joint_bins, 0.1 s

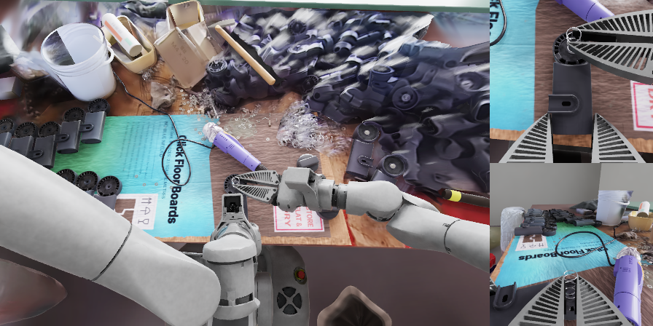R joints -3 -46 -130 -70 72 43 31, 502 -17 53, 24 91 -34, 97 -25 2, 14. L joints -27 10 132 -124 -164 -37 57, 388 -13 26, 33 2 -94, 7 -100 0, 60. Camera 268 -44 700, 41 2 -91, 2 -100 -1

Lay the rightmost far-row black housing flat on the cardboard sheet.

127 129 128 129 128 128 128 17 128 128 128 128 128 128 128 115
